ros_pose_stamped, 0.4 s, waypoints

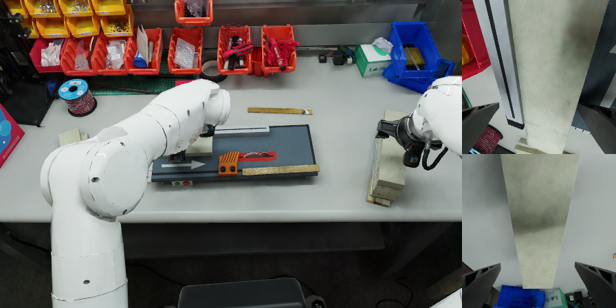R 505 -428 145, 43 -16 -89, 35 94 0, 80. L 592 169 81, 33 40 -85, -94 3 -35, 81. Camera -19 0 874, 57 0 -82, -5 -100 -4
right_pose: {position: {x: 0.5047, y: -0.4279, z: 0.1450}, orientation: {x: 0.171, y: 0.957, z: -0.041, w: 0.231}}
right_gripper: {position: 0.0799}
left_pose: {position: {x: 0.5921, y: 0.1688, z: 0.0810}, orientation: {x: -0.696, y: 0.665, z: 0.017, w: 0.269}}
left_gripper: {position: 0.0812}

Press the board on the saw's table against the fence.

right_pose: {position: {x: 0.5036, y: -0.4289, z: 0.1470}, orientation: {x: 0.171, y: 0.957, z: -0.043, w: 0.231}}
right_gripper: {position: 0.0809}
left_pose: {position: {x: 0.5921, y: 0.1687, z: 0.0810}, orientation: {x: -0.696, y: 0.666, z: 0.017, w: 0.269}}
